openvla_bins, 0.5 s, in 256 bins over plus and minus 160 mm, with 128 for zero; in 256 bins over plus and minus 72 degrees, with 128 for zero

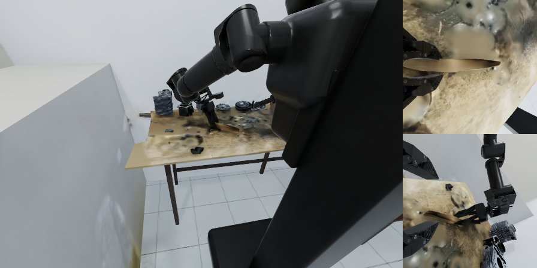R 331 -172 923, -93 37 5, 4 -3 100, 84. L 96 -59 1033, 38 87 32, -50 48 -72, 30. Camera 555, 0 -83 -55

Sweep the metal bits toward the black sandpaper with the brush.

128 128 128 128 128 128 211 117 137 115 128 129 129 48
